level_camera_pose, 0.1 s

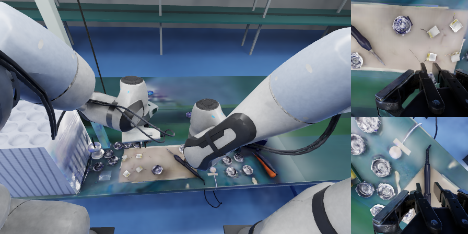R 112 674 394, 1 100 0, -70 1 -71, 31. L -125 640 459, 0 100 0, -98 0 -18, 19. Camera 742, 3 70 71, 100 -4 0
R528668349501600500430501429031 L469660365500600500402500482019

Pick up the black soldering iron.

R525671349501600499432500427031 L468660365499600500402499482020
